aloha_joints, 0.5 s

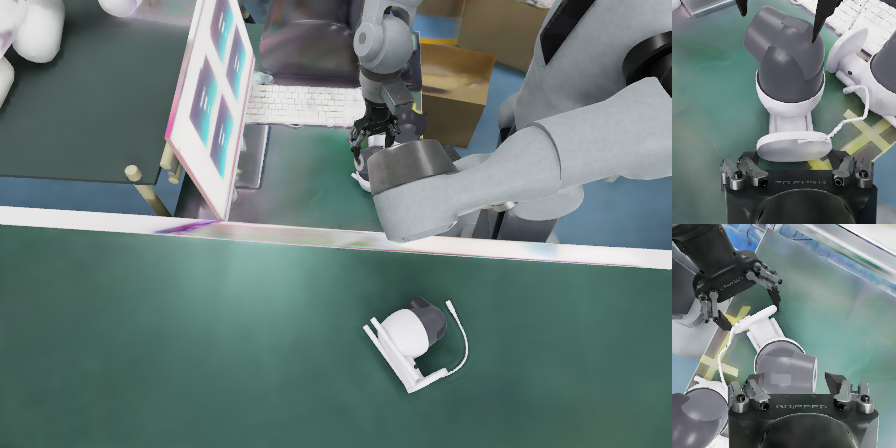R joints -133 -83 73 106 62 -31 -27, 359 -3 130, 1 8 -100, 89 45 5, 73. L joints 166 69 -56 -126 -100 -31 -57, 278 32 22, 49 -35 -80, -57 -82 1, 80. Camera 399 600 947, 3 -46 -89, -100 -7 0
[2.890, 1.204, -0.982, -2.191, -1.741, -0.536, -0.997, 0.79, -2.327, -1.454, 1.272, 1.848, 1.079, -0.541, -0.468, 0.72]

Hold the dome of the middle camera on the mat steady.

[2.890, 1.204, -0.982, -2.191, -1.741, -0.536, -0.998, 0.64, -2.311, -1.461, 1.283, 1.818, 1.077, -0.541, -0.477, 0.69]
